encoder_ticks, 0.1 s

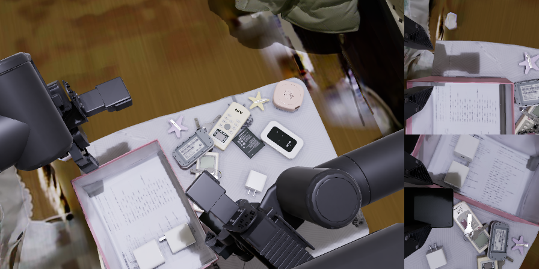R joints -49 -38 91 -134 -117 27 -84, 207 -7 140, 22 16 -96, 54 -84 -1, 60. L joints -90 46 -107 -111 40 70 -37, 417 220 153, -1 0 -100, -98 -19 1, 58. Camera 159 55 905, 29 -9 -95, -29 -96 0
1487,1617,3087,527,713,2351,1093,60,1020,2568,832,787,2508,2842,1629,58

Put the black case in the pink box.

1461,1688,3110,559,694,2334,1068,41,1020,2568,832,787,2508,2842,1629,59
